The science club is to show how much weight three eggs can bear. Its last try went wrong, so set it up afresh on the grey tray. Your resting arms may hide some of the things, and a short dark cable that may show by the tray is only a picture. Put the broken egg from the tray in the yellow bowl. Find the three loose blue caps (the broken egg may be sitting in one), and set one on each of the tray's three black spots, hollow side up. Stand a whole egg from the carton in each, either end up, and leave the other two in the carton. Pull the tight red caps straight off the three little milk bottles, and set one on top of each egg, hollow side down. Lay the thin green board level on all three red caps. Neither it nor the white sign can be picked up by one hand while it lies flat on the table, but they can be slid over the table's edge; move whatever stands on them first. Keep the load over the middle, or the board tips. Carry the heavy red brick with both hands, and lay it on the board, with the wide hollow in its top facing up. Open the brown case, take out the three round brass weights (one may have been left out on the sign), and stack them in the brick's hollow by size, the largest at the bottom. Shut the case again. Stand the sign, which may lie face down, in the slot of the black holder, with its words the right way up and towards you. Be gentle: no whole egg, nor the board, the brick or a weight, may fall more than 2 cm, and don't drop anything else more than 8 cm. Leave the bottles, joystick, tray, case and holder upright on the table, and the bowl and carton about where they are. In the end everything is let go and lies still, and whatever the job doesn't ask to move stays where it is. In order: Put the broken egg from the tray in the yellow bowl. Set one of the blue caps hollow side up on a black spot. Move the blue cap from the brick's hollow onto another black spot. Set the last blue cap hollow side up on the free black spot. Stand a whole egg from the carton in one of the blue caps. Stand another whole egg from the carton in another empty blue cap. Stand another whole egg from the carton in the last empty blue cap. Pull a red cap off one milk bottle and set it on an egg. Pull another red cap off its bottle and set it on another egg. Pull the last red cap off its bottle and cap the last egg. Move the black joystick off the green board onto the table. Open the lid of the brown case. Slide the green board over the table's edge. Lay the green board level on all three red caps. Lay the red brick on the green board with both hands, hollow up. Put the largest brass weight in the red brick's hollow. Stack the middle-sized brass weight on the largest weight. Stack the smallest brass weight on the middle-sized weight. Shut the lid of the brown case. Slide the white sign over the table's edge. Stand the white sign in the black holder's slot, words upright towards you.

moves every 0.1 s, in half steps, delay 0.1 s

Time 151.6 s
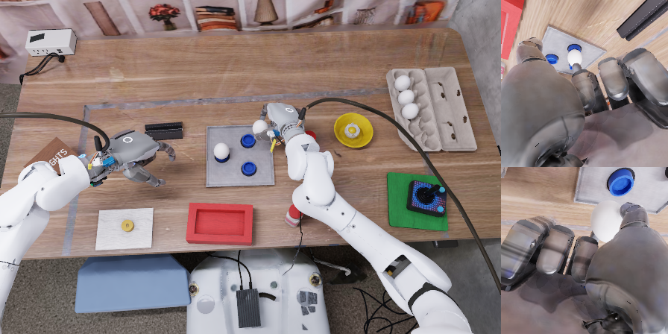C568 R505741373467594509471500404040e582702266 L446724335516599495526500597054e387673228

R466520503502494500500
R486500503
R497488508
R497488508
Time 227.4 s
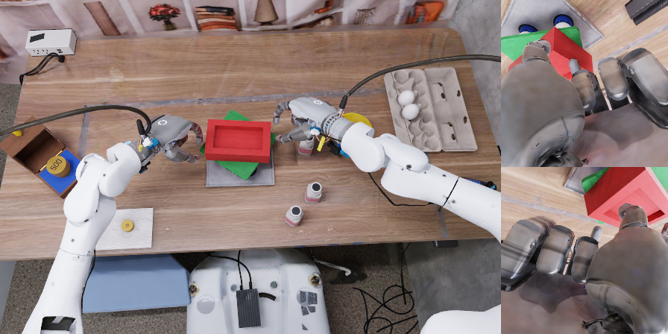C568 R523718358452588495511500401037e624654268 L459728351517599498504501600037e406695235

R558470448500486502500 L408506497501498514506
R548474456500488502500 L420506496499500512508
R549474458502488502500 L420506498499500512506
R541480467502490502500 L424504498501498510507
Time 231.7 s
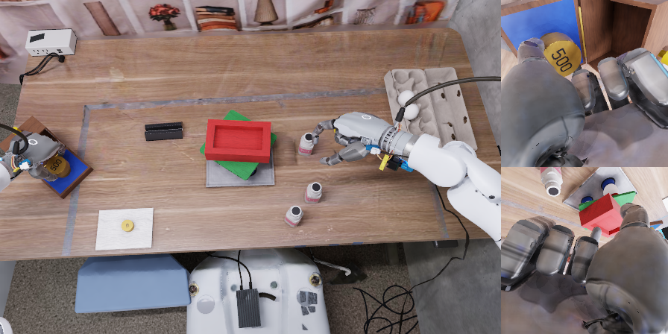C568 R542709342452587488526501404039e629667242 L365748347466594499502502600051e387670239

L537390517504512500490
L567374521506518500490
L587388521506524500490
L589406517504524502490
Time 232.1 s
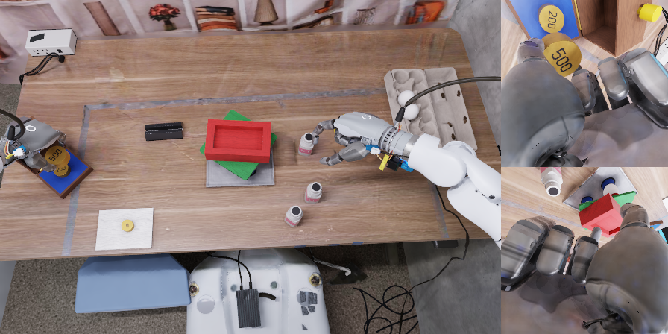C568 R542709342452587488526501404039e629667242 L374730348466594501510502599051e385666238

L605426518502528500490
L623436524504532500490
L642458525504538500490
L654474526504540498490
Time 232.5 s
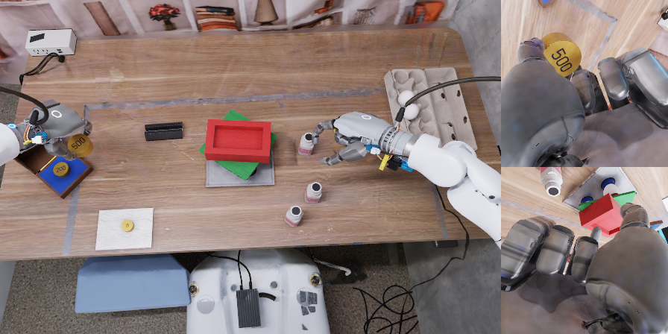C568 R542709342452587488526501404039e629667242 L398717351466594509533502595051e386665243

L656484526504540498490
L651486524504538498490
L649486524502538500490
L647486524502538500490
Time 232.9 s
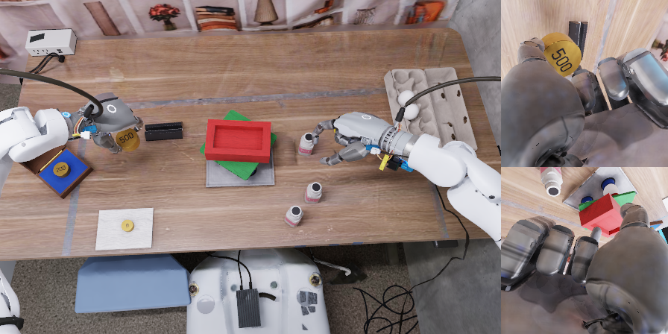C568 R542709342452587488526501404039e629667242 L428717355471594517556502583051e391669254

L650484526504540498490
L649488524502538498490
L651494524502538498490
L651498524502538500490
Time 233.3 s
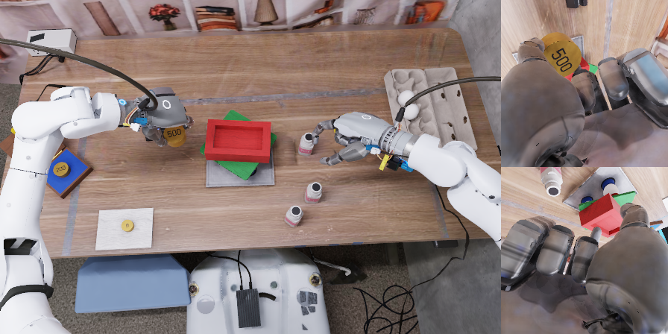C568 R542709342452587488526501404039e629667242 L457717358477594525577502564051e403671270

L647504522502538498490
L643508521502536498490e574466580
L613512517500528498490e557460563
L587512515500522500490
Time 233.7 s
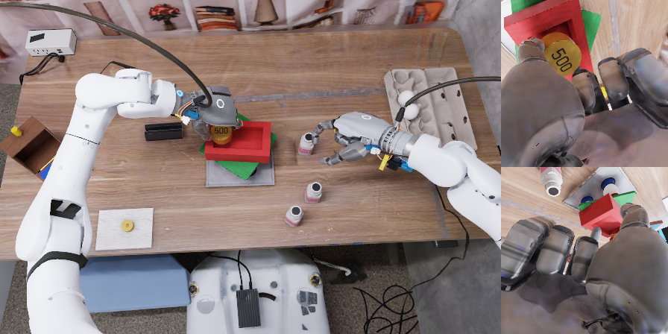C568 R542709342452587488526501404039e629667242 L482721362483594530589501546051e415669283

L543504509500512500490
L518492503
L502488506
L504490504
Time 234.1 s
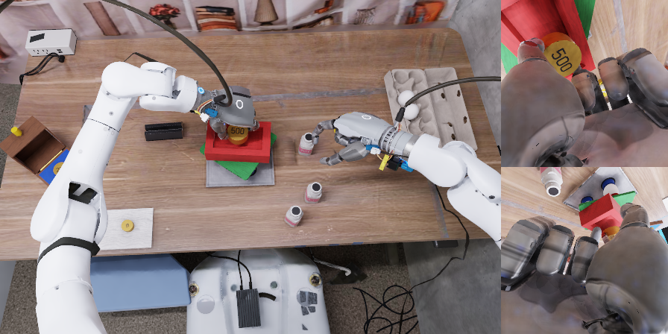C568 R542709342452587488526501404039e629667242 L489723363485594531592502539051e422665289

L504490504
L504490502
L504490502
L504490502
L506490502
L506490502
L504492502
L504492504
L504492504
L504514500
L506536498
L508538495
L508526497e486496495
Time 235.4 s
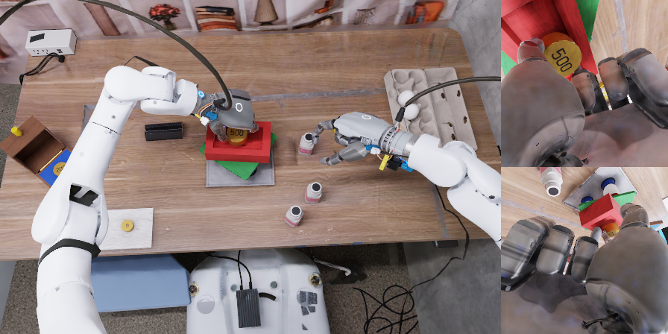C568 R542709342452587488526501404039e629667242 L489728362484594531592502539051e421666288

L508508501500500496514e482486499
L500500502502500500514
L500498502502500500509
L498504498
